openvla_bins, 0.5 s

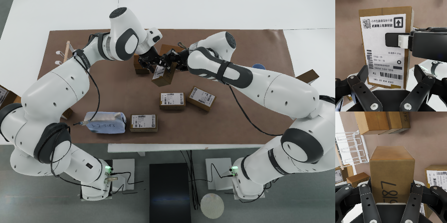R 5 -229 1032, -67 10 73, 69 44 57, 55. L -28 -189 999, 42 46 78, 86 7 -50, 88. Camera 1135, -1 -37 -93

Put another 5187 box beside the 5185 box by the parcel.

128 129 128 128 128 128 42 119 130 140 124 140 124 255
